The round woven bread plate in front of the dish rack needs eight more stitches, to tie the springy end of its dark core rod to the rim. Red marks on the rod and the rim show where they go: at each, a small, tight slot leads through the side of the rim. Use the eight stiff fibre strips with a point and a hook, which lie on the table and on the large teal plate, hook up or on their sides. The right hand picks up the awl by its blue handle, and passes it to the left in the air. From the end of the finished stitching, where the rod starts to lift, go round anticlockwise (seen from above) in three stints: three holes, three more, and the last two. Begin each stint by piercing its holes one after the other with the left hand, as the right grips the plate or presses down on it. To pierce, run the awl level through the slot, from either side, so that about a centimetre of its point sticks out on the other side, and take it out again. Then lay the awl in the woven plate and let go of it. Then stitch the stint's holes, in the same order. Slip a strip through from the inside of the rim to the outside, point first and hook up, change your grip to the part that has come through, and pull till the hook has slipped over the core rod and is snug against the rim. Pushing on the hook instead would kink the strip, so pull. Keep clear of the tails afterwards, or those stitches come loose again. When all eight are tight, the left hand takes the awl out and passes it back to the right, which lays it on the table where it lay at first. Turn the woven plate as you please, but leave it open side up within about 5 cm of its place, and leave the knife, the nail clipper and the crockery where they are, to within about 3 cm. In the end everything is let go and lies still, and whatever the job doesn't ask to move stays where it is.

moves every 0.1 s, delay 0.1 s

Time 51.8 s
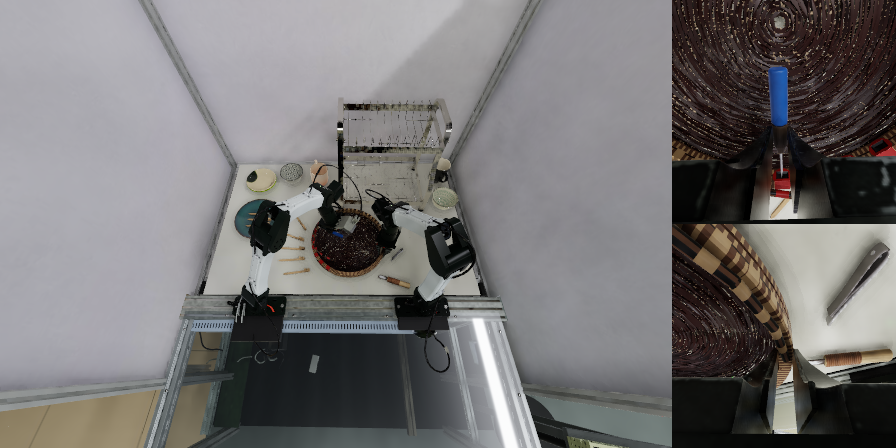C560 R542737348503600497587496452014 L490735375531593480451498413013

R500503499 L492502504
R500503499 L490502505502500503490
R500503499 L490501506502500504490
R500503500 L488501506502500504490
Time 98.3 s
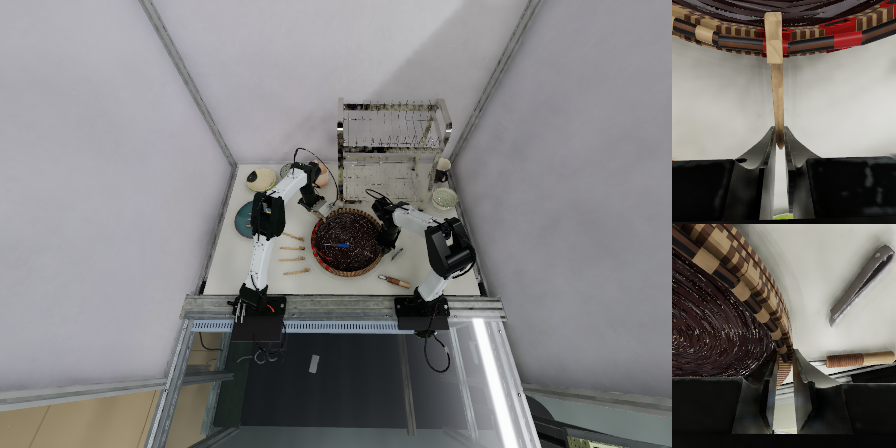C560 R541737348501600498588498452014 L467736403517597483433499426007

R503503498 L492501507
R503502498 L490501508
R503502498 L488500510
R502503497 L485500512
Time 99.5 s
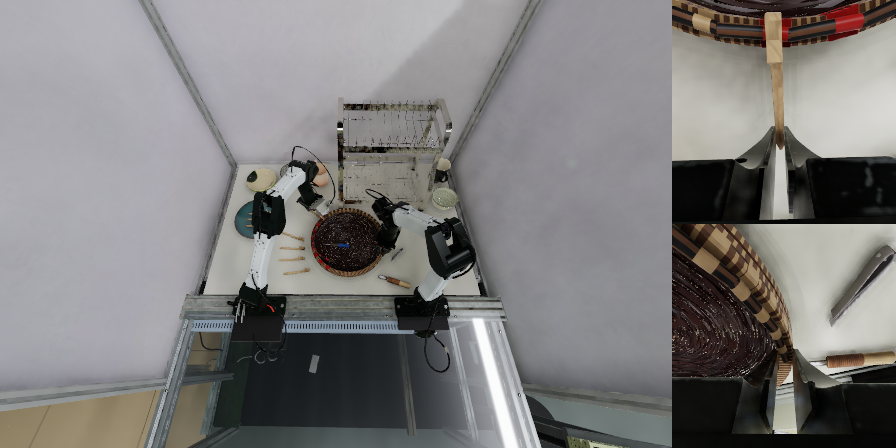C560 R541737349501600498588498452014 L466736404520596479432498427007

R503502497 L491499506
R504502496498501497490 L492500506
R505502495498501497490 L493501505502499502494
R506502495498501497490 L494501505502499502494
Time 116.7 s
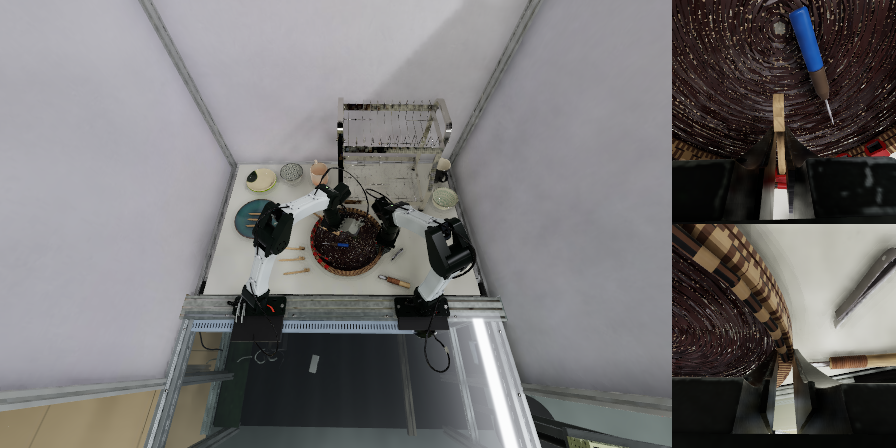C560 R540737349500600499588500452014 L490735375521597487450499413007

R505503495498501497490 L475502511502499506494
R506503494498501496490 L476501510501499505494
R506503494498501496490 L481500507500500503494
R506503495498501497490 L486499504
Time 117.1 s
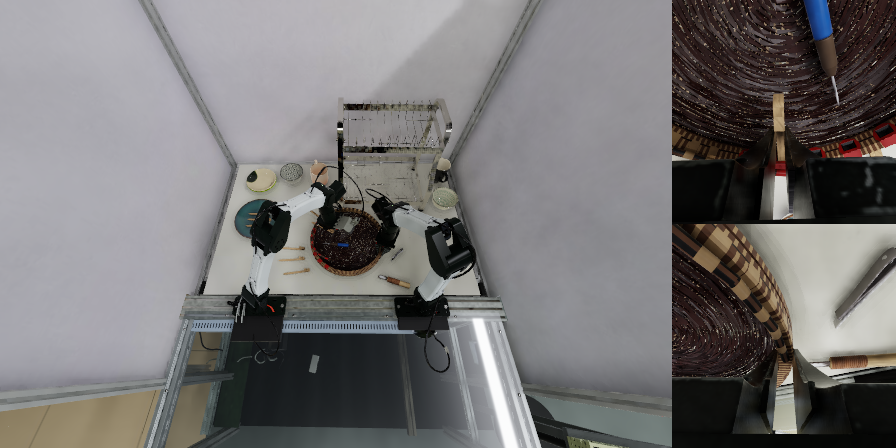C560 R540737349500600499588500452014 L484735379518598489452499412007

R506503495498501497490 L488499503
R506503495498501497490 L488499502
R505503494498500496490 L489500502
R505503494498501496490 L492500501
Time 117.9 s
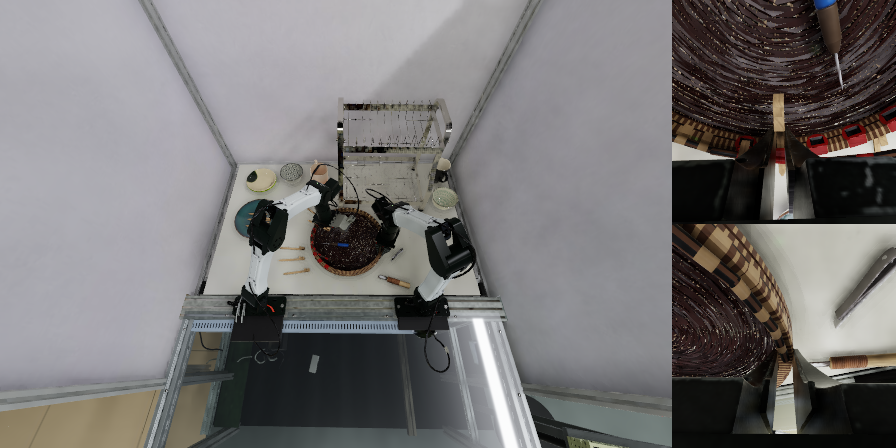C560 R540737349500600499588500452014 L481735380517598489452499413007

R506503495498501496490 L497500499
R506503495498501497490 L497500498
R505503495498501497490 L498500499
R506503495498501497490 L498500499
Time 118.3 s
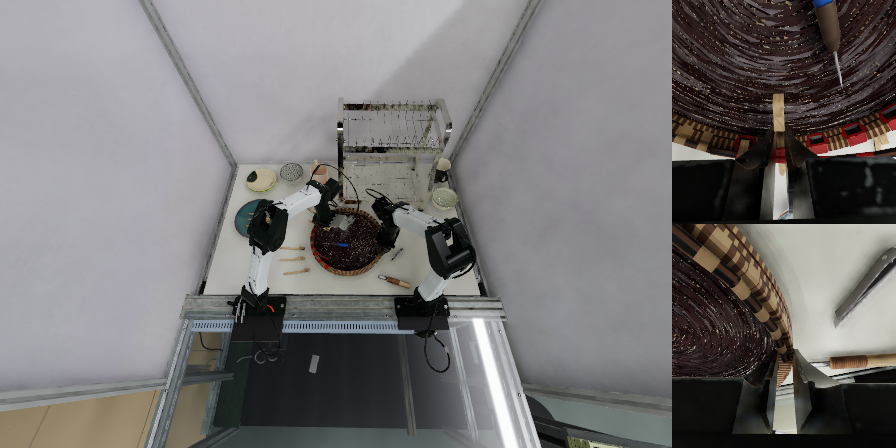C560 R540737349500600499588500452014 L481735380517598489451499413007

R505503494498500496490 L498500499
R505503494498501497490 L498500499
R505503494498501497490 L498500499
R506503495498501497490 L499500498
R506503495498501496490 L499500498
R506503495498501496490 L499501498
R506503495498501497490 L499500498
R506503495498501497490
R506503495498501496490
R505503494498501497490
R505503494498501497490
R506502495498501497490 L499500499500500499523
R506503495498501496490 L500501499500500499523
R506503495498501496490 L500501499500500499521
R505503494498501496490 L503500504
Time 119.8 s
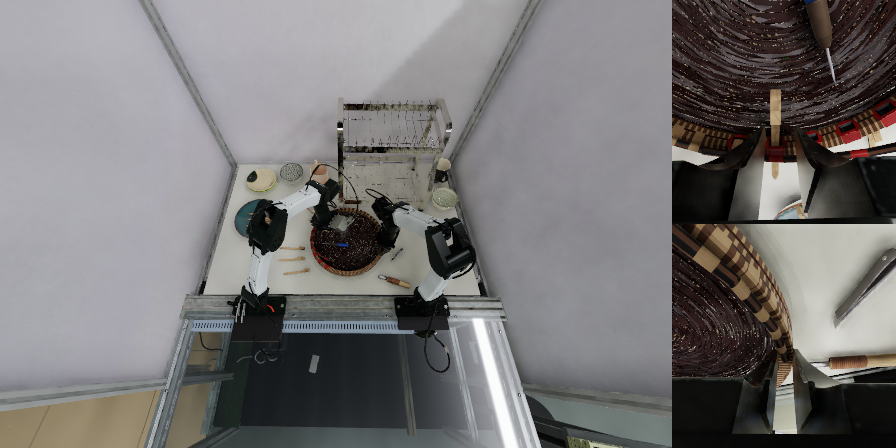C560 R540737349500600499588500452014 L479735379515598487451496413029

R506503495498501496490 L505500505
R506503495498501497490 L504500505
R506503495498501497490 L504500505
R506503495498501496490 L504490505
R506503494498501496490 L504479504
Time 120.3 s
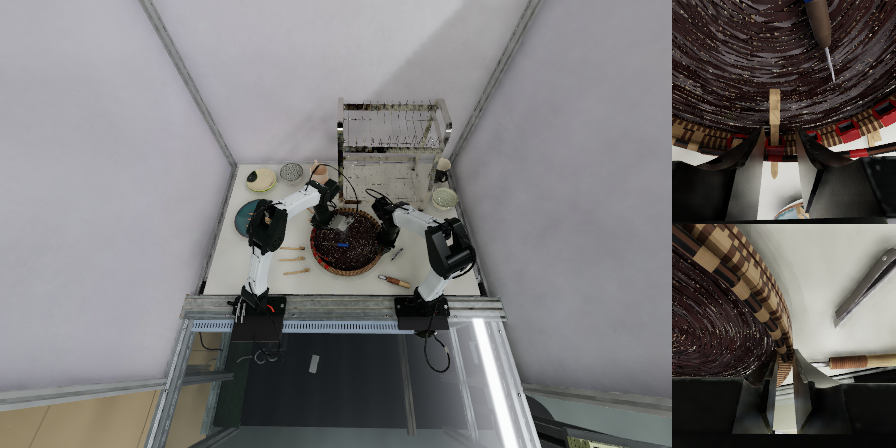C560 R540737349500600499588500452014 L479735379516598487451497413029

R506503495498501496490 L501471504
R506503495498501497490 L499464505501500500500
R506503495498501497490 L489470508502500503500
R506503495498501496490 L478479509502500506500
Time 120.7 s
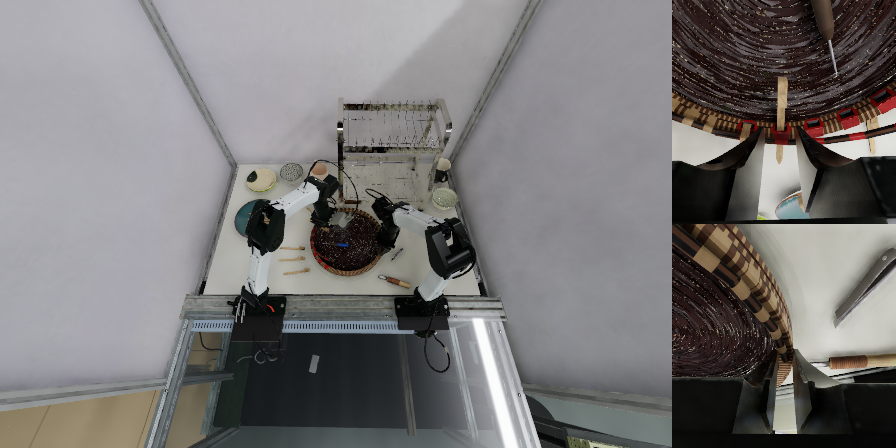C560 R540737349500600499588500452014 L480727382517598490452499412029

R506503495498501496490 L469490511503500509507
R506503494498501496490 L465496513503500510507
R506503495498501497490 L476496511503501508505
R506503495498501496490 L483502507503502506500
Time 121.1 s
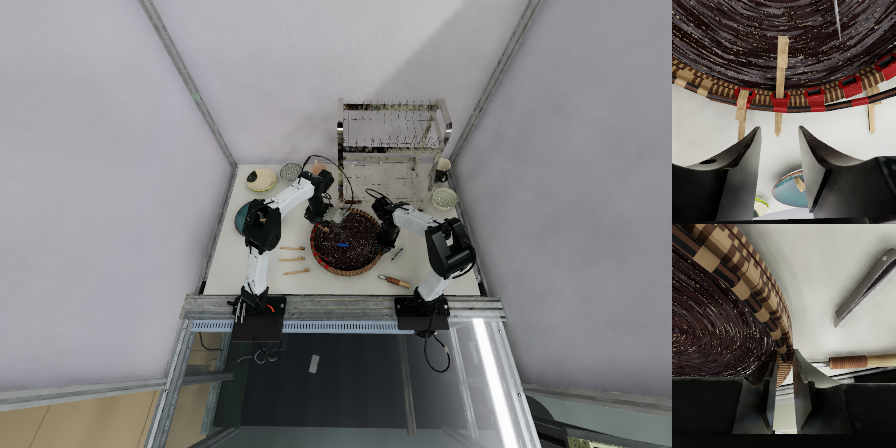C560 R540737349500600499588500452014 L471726386511599493454499411036

R506503495498501496490 L489507504502502505500
R506503495498501496490 L492513502501502504500
R506503495498501497490 L495516503501502503500
R506503495498501497490 L497516504
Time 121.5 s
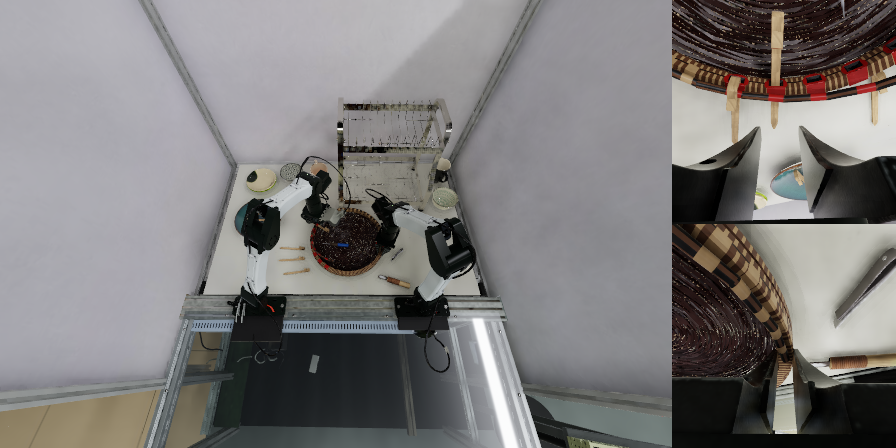C560 R540737349500600499588500452014 L469728386508599493453497412036

R506503495498501496490 L499515504
R506503494498501496490 L500515503
R506503495498501496490 L499515503
R506503495498501496490 L499515502
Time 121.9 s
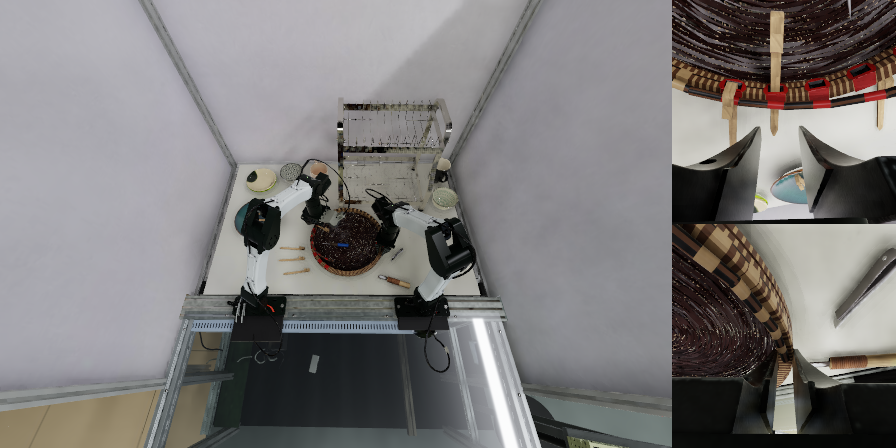C560 R540737349500600499588500452014 L468731386508600494453498412036

R506503495498501496490 L499516502
R506503495498501497490 L499514502
R506502495498501497490 L499512502
R506503495498501496490 L499510502
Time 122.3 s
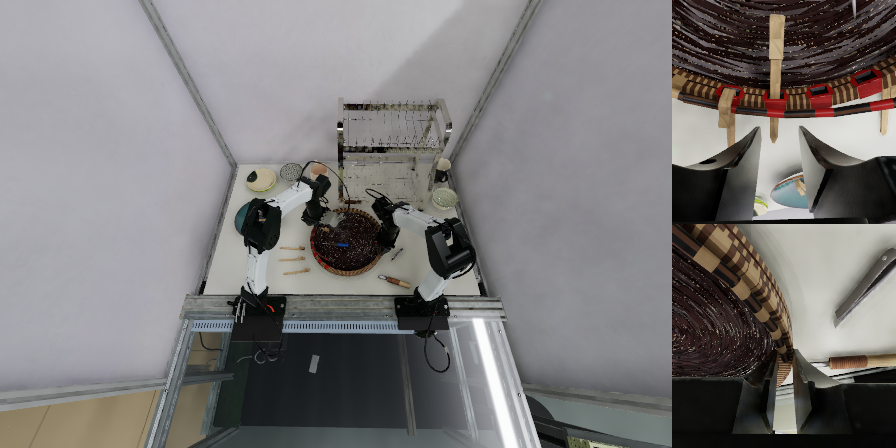C560 R540737349500600499588500452014 L469733386508600495453499412036

R506503495498501496490 L499509502
R506503495498501497490 L498509501
R506503495498501497490 L498509500
R506503495498501496490 L499509499
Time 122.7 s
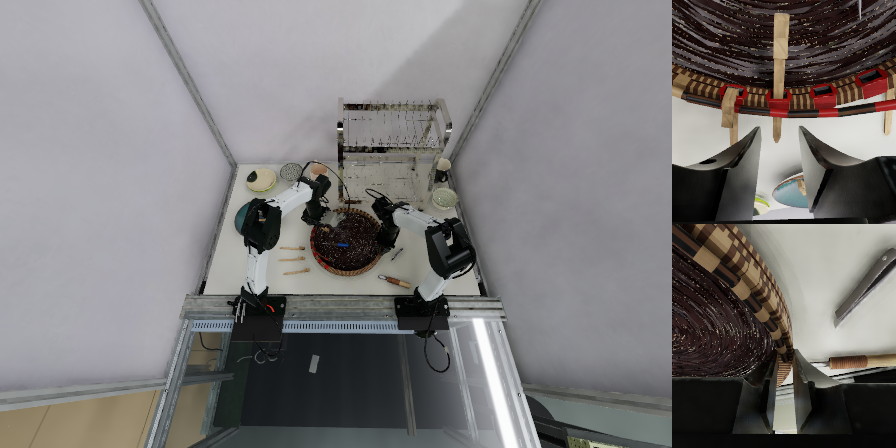C560 R540737349500600499588500452014 L469733387508600496452500412036

R505503494498501496490 L499508499
R506503494498501497490 L499507499
R506503495498501496490 L500504499
R506503495498501496490
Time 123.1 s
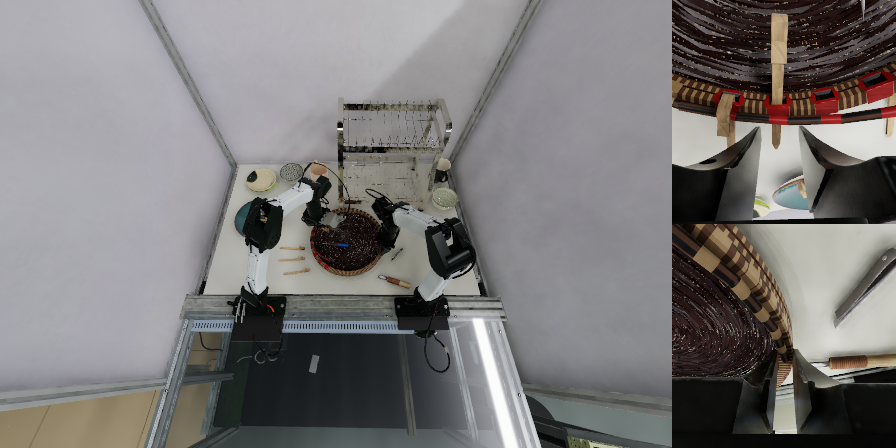C560 R540737349500600499588500452014 L468735387506600494452498412036

R506503495498501496490
R506503495498501497490
R506503495498501497490 L500499500500499499465
R506503495498501496490 L500499500500499499465
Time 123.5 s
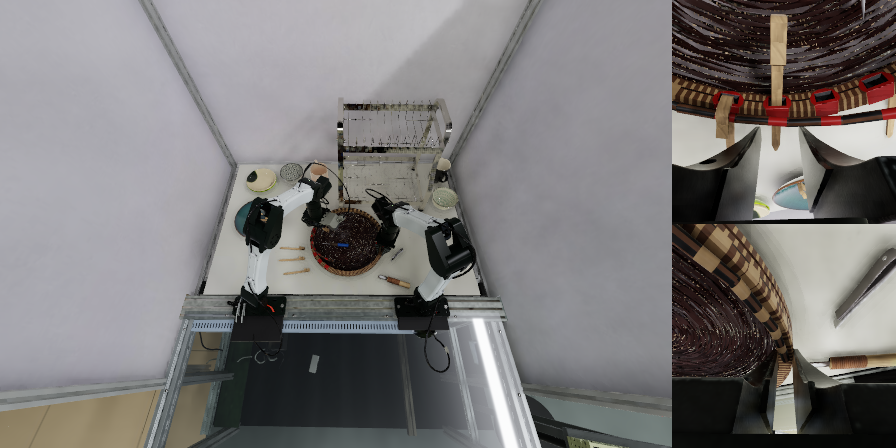C560 R540737349500600499588500452014 L468735387506600494452498412024

R506503495498501496490 L501499499500500499477
R506503495498501496490 L500499499500499500494
R506503495498502497490 L500499499500499500494
R506503495498501497490 L500499499500500500494
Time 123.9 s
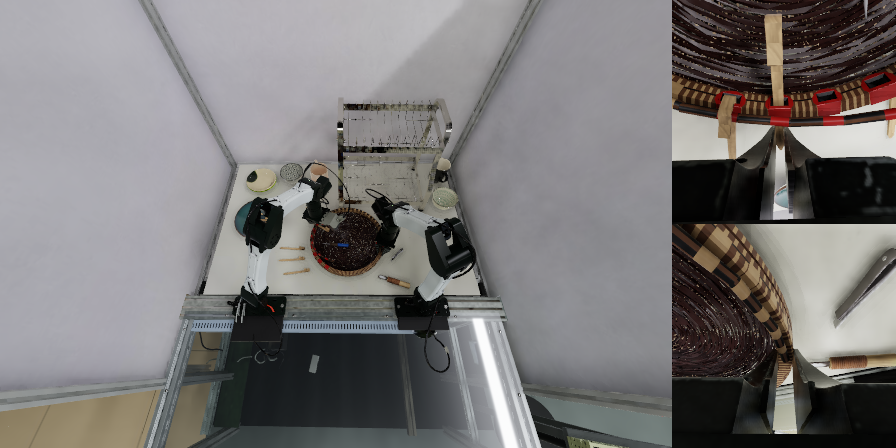C560 R540737349500600499588500452014 L468735387507600495452498412007

R506503495498501496490 L498499500499500498494
R505502494498501496490 L495499501498499497494
R505502495498501497490 L492500503497499494494
R506503495498502497490 L489500505496499492494
R506503495498502497490 L486500506496500492494
R506503495498501496490 L484500507497501493494
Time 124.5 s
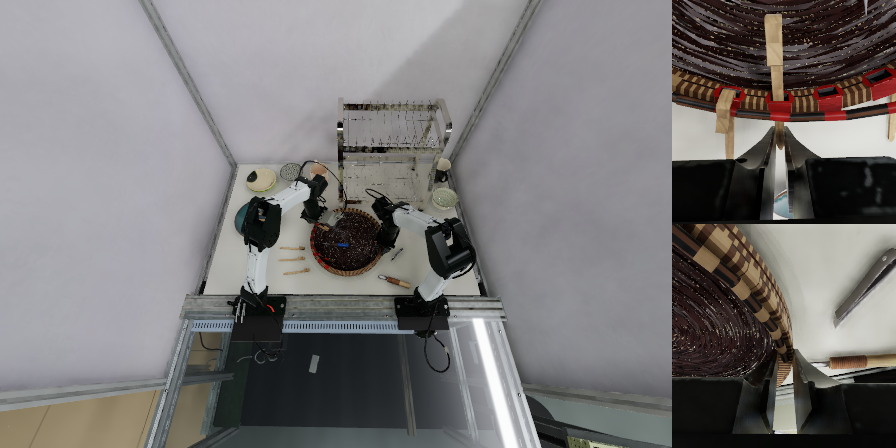C560 R540737349500600499588500452014 L466736388514599491454498411007

R505503494498501496490 L483500508498502494494
R506503494498501496490 L483500507498502494494
R506502495498501497490 L484500507498502495494
R506502495498501497490 L485501506498502495494
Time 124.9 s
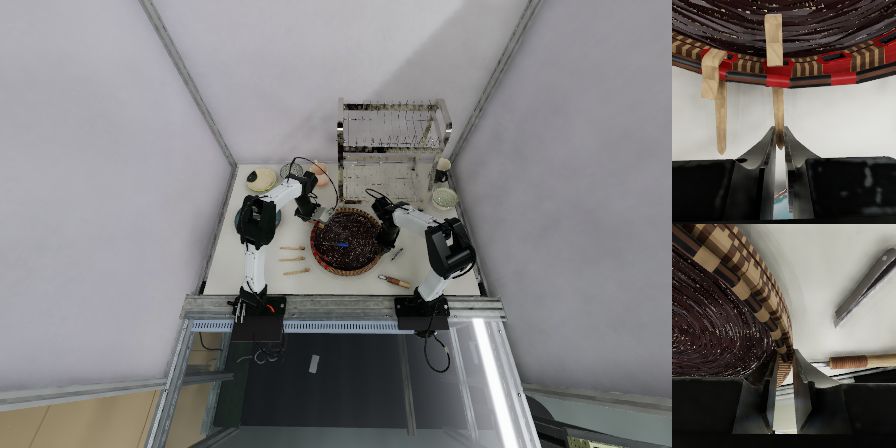C560 R540737349500600499588500452014 L460736391518598489455499411007

R506503495498501496490 L492500503498502496494
R506503495498501496490 L495500502498503497494
R506502495498501496490 L494500503498502499494
R506502495498501497490 L491500504
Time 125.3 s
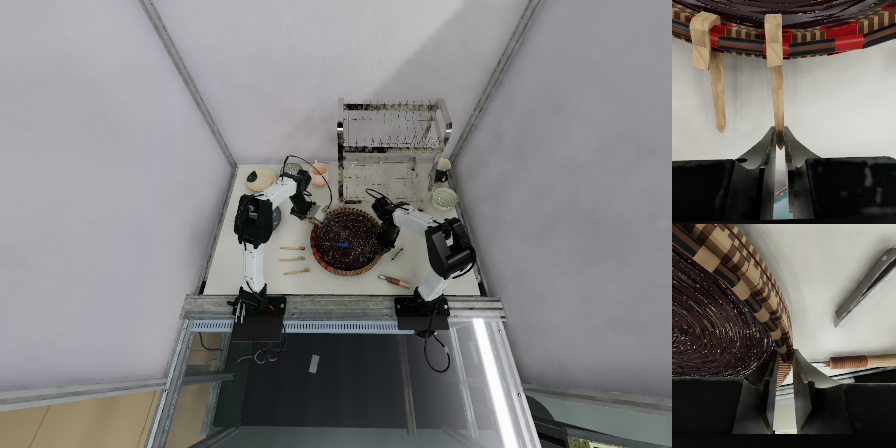C560 R540737349500600499588500452014 L458736392521597489453500412007

R506503495498501496490 L490500504
R506503495498501496490 L487499505
R506502495498501496490 L486499506
R506503495498501496490 L487499506
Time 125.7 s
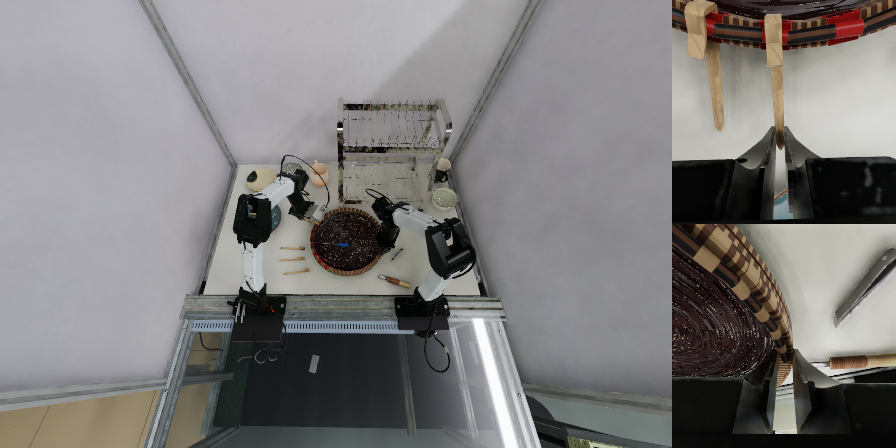C560 R540737349500600499588500452014 L457737393524596488453500412007

R506503495498501496490 L488498505
R506503495498501496490 L488498505
R506502495498501496490 L488498505500500503494
R506503495498501496490 L488498505500500503494
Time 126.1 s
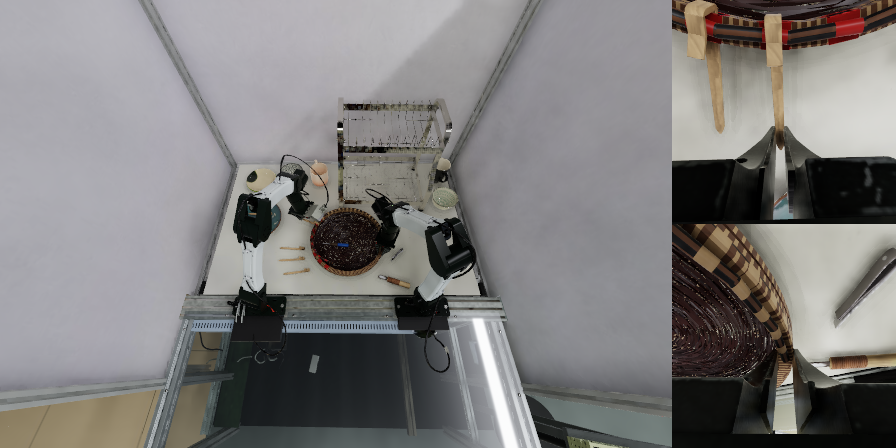C560 R540737349500600499588500452014 L457737393525596487453500412007

R506503495498501496490 L488498505500500504494
R506503495498501496490 L488497505500500504494
R506503495498501496490 L488497505500500504494
R506502495498501496490 L488497504500499504494
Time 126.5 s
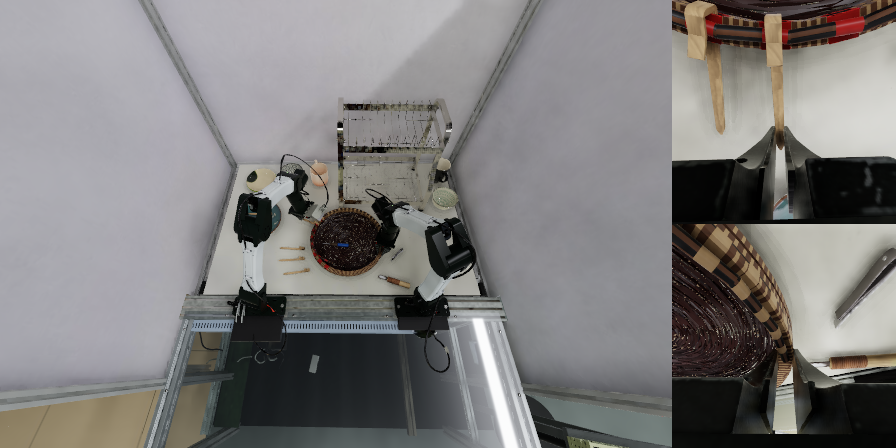C560 R540737349500600499588500452014 L457737393525596486452499412007

R506502495498501496490 L488497504501499503494
R506503495498501496490 L488497504501499503494
R506502495498502496490 L488497504501499503494
R506503495498502496490 L488497504501498503494
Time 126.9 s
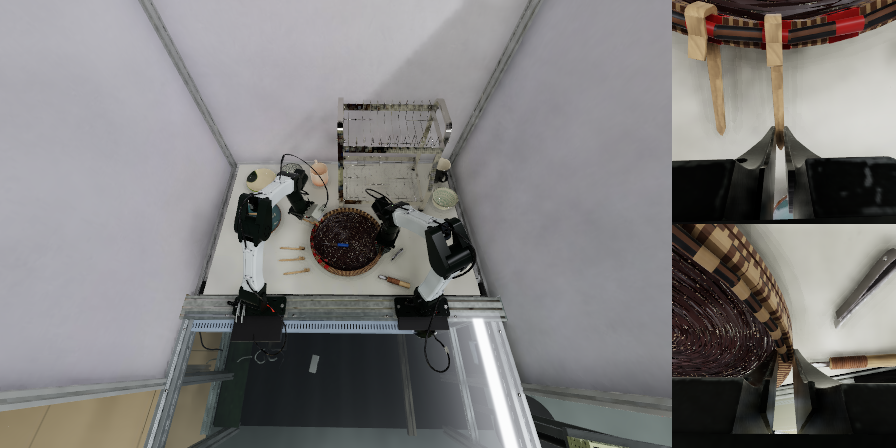C560 R540737349500600499588500452014 L457737393525596485451499413007

R507503495498502496490 L488497504501498504494
R507503495498502496490 L491497504501498504514
R507502495498502496490 L493497503501498504508
R506502495498501496490 L495497503501498504520
R506503494498501496490 L504498500501499501511
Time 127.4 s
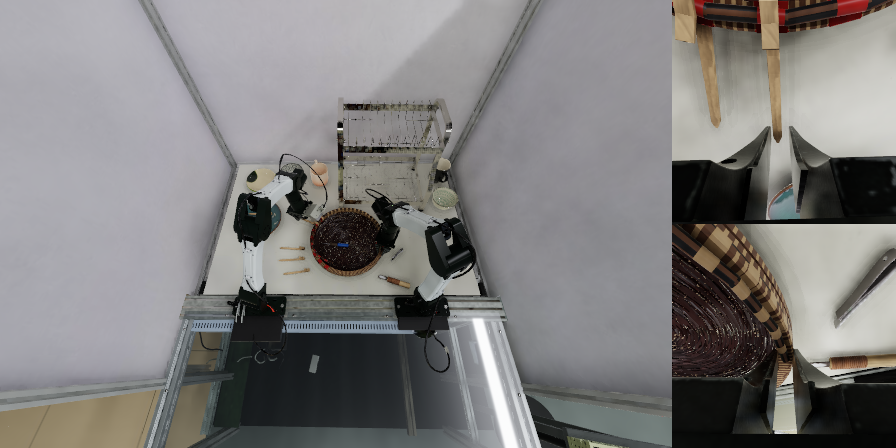C560 R540737349500600499588500452014 L453737394521597486453497412018

R506503495498502496490 L511488499501501499509
R507503495498502496490 L512478499
R507503495498502496490 L512471495501499498500
R506502495498502496490 L512466492501498498500
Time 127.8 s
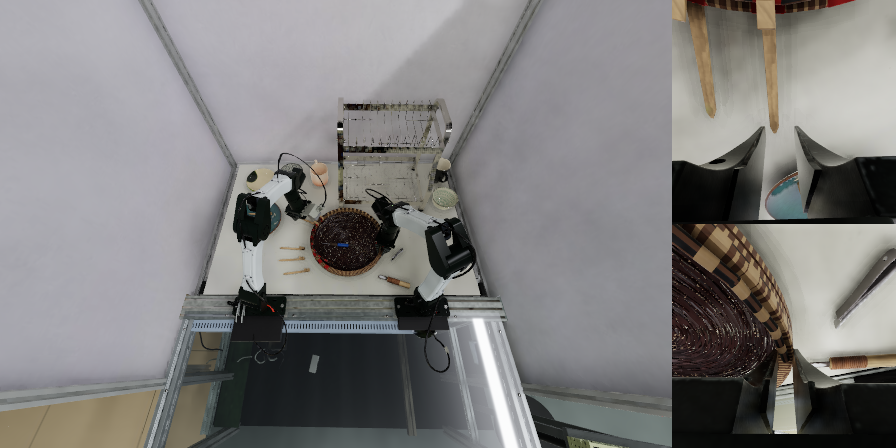C560 R540737349500600499588500452014 L452734395520597487453497412027

R506502495498502496490 L510474474500493497500
R506503495498502496490 L509476463501489497500
R506503495498502496490 L509479455503486496500
R507503495498502496490 L512484454504485495500
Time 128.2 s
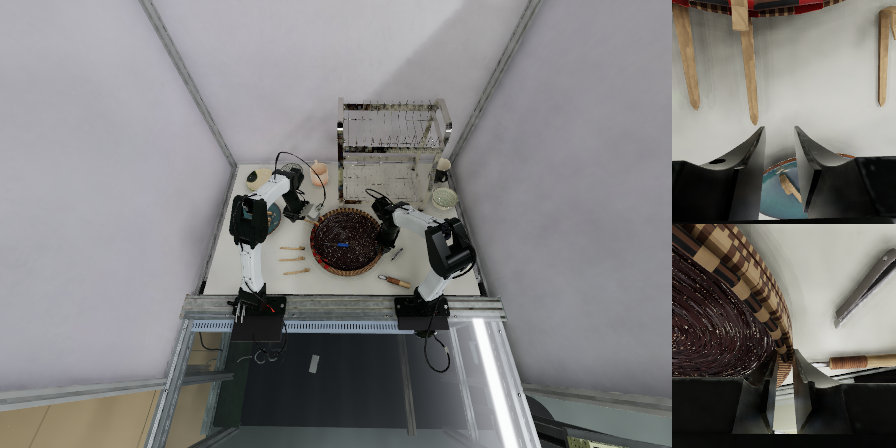C560 R540737349500600499588500452014 L450731385519597484460493408027

R507503495498502496490 L514490458505483494500
R506503495498502496490 L515494462505483494500
R506502494498501496490 L516494474505487494500
R506502495498501496490 L517494480505489494505
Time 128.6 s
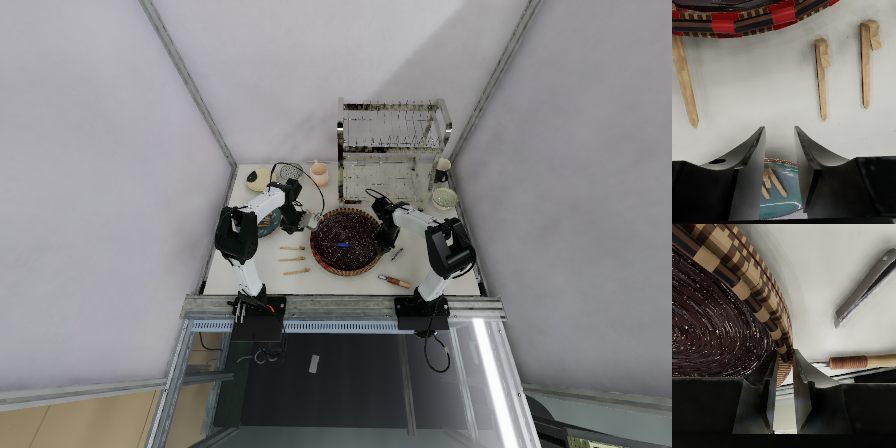C560 R540737349500600499588500452014 L449730371520597488474494404027

R507502495498502496490 L516494484504490494505
R507503495498502496490 L514496481503491494500
R506503495498502496490 L514495482503492494500
R506502495498501496490 L514495485504493494500
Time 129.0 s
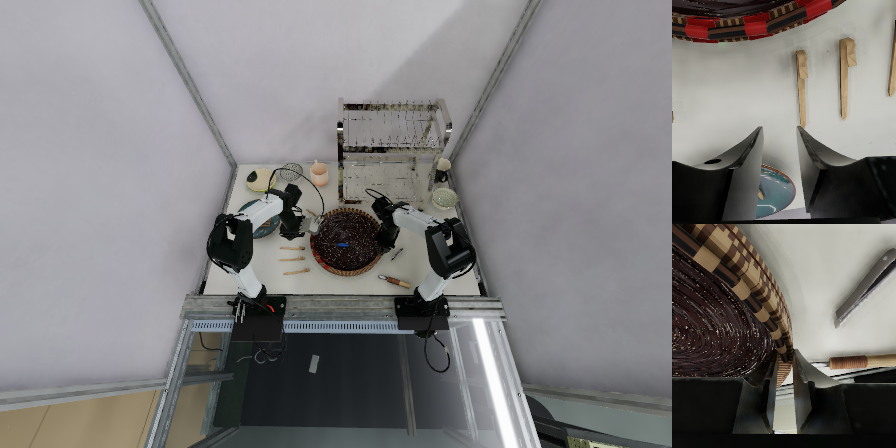C560 R540737349500600499588500452014 L448730366521597491482495402031

R506503494498501496490 L515495488504495494500
R507503495498502496490 L515496489503496494500
R507503495498502496490 L514496490503496494500
R507502495498502496490 L514496490503496494500
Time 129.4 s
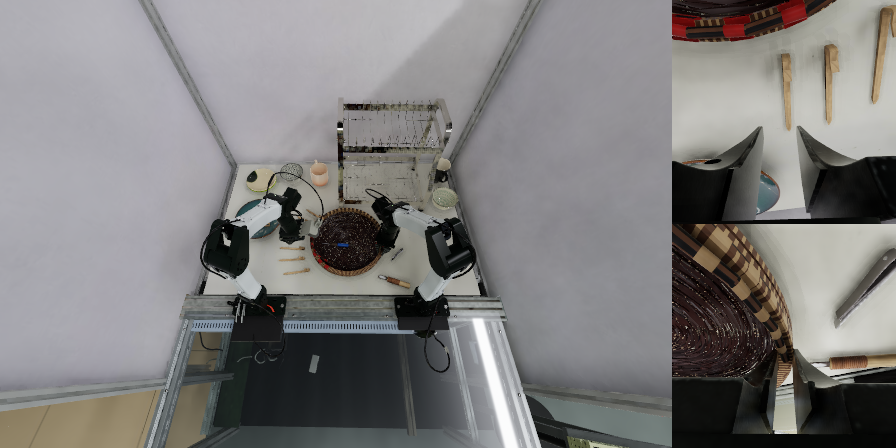C560 R540737349500600499588500452014 L448729362522597492487495401031

R506503494498501496490 L513496489503497494500
R506503494498501496490 L514495493503498494500
R506503495498502496490 L514496496503499494500
R507503495498502496490 L514496498503500494500
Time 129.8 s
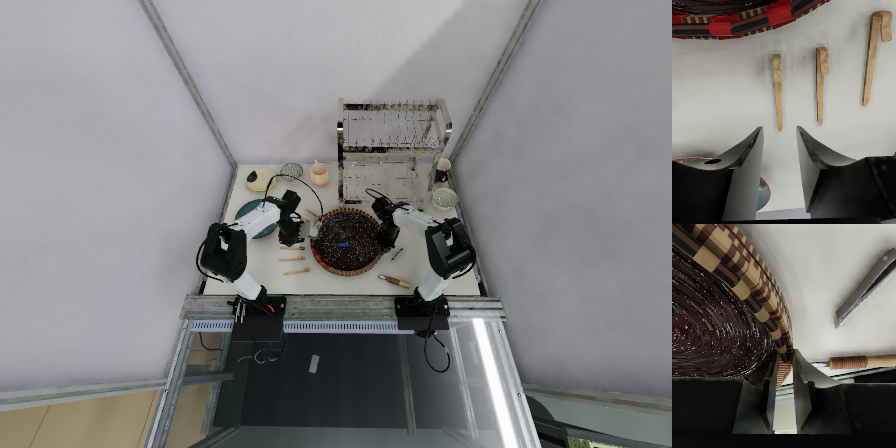C560 R540737349500600499588500452014 L448729360522597494490496401031

R507503495498502496490 L514497498502500495500
R506502495498502496490 L514497497502500495500
R506503495498501496490 L514497497502500495500
R506503495498501496490 L512497498502501495500
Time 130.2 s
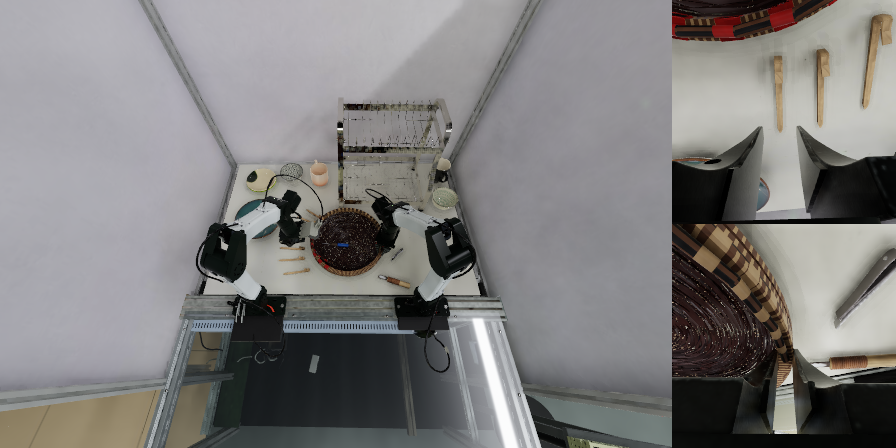C560 R540737349500600499588500452014 L449729360523597494490496401031

R507503495498502496490 L509497499501500495500
R507502495498502496490 L506498500501500497500
R506503495498502496490 L503500500
R506503495498501496490
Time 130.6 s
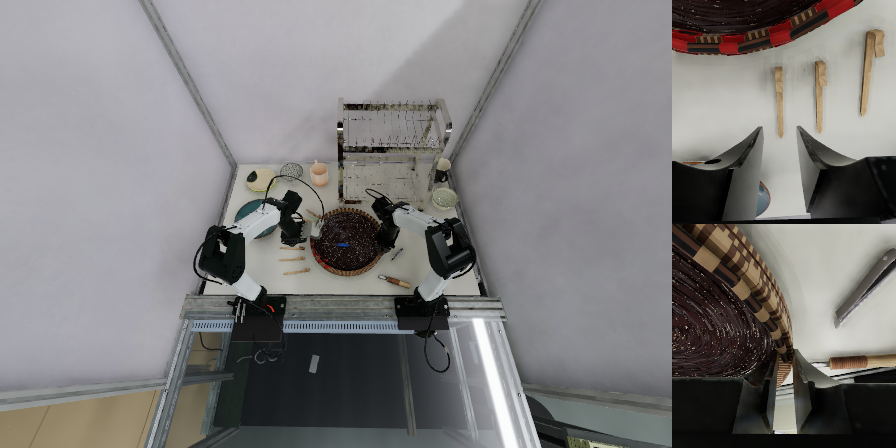C560 R540737349499600499588500452014 L452728360526596496490498400031

R506503495498501496490
R507503495498502496490
R507503495498502496490
R506503495498502496490 L500511500
R506503495498501496490 L500521500
R506503495498501496490 L499520501
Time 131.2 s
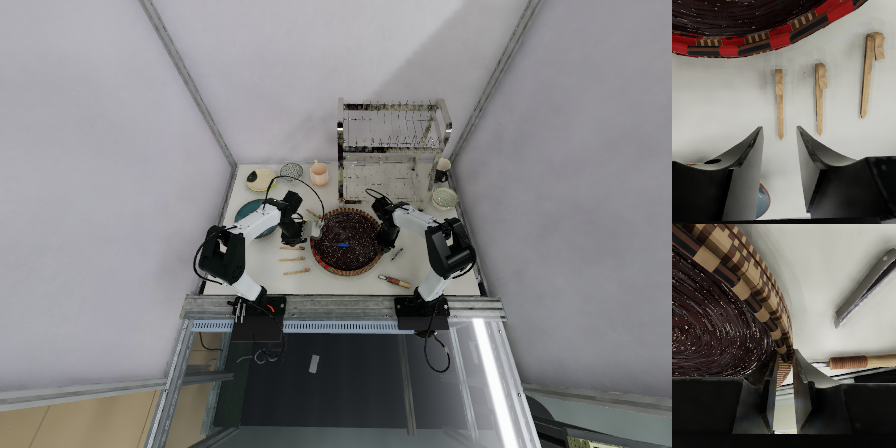C560 R540737349499600499588500452014 L452729360527596496490498400031

R507503495498502496490 L500521503
R507502495498502496490 L501522505
R507503495498502496490 L501521504
R506503495498501496490 L500521502
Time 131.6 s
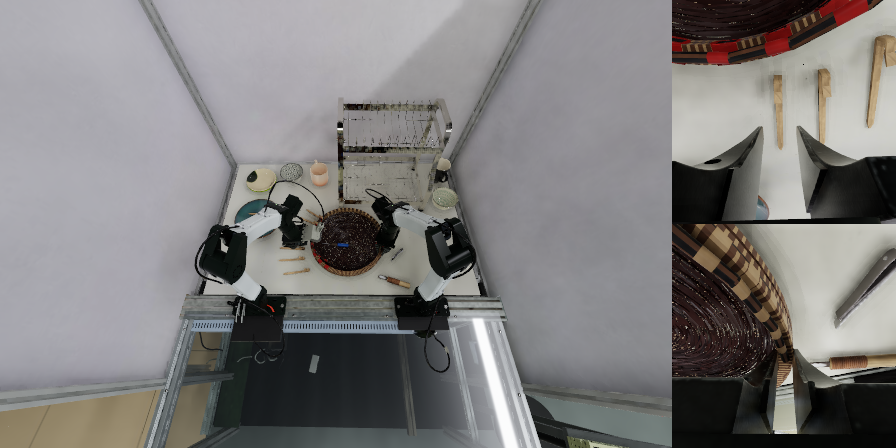C560 R540737349499600499588500452014 L452735359527596496490499400031

R506503494498501496490 L500518503
R506503494498501496490 L500515503
R507503495498502496490 L499516502
R507503495498502496490 L499515501
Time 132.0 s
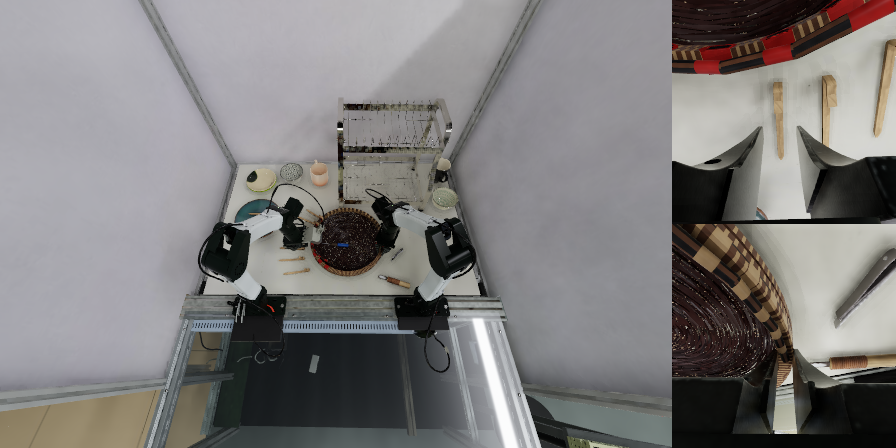C560 R540737349499600499588500452014 L452738360527596497490500400031

R507503495498502496490 L499515501
R506503495498501496490 L499515500
R506503494498501496490 L499516501
R506503495498501496490 L498516500
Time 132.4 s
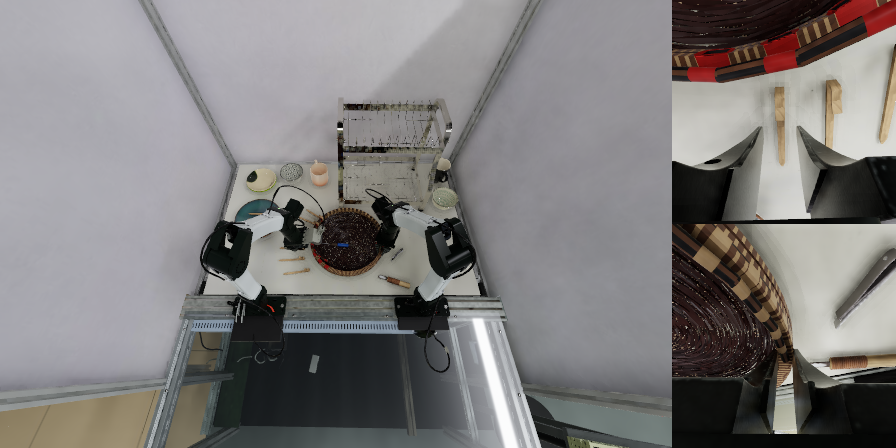C560 R540737349499600499588500452014 L452741360527596497490500400031

R507502495498502496490 L498513500
R507503495498502496490 L498510500
R507503495498502496490 L499507500
R506503494498501496490 L499507500
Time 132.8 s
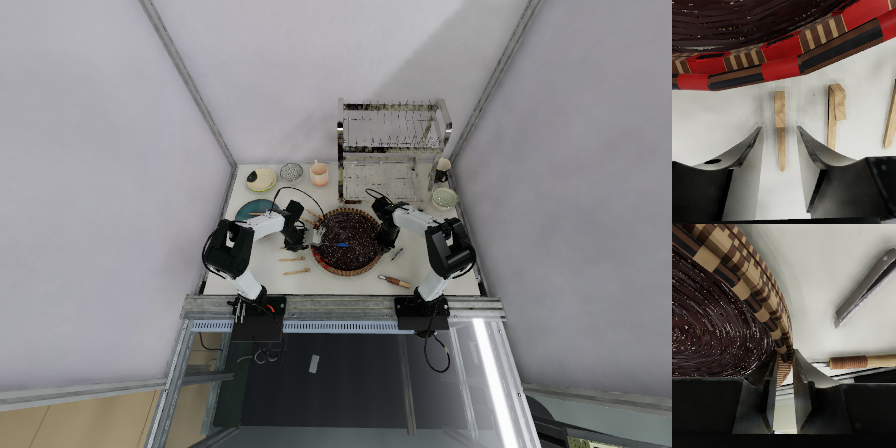C560 R540737349499600499588500452014 L452742360527596497490500400031

R506503494498501496490 L498507499
R506503495498501496490 L498507499
R507503495498502496490 L498506499
R507503495498502496490 L499504499
